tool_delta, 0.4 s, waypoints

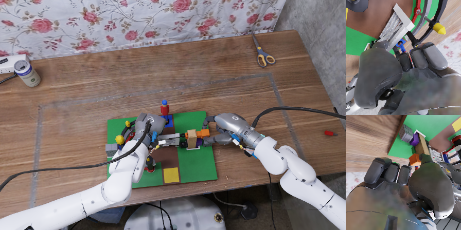R 118 914 388, -47 88 -1, 6 2 -100, 24, tips -67 -148 224, -64 -182 227, -24 -140 128, -9 -151 127, 10 -155 115. L -44 919 375, -1 100 0, -10 0 99, 11, tips -62 162 204, -62 182 206, -31 151 116, -11 156 108, 6 158 101. Camera 1037, 0 89 45, 100 0 0

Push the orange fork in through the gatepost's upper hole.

R498500501500500500495 L500500500500500500489t500500500i500500500r500500500l500500500
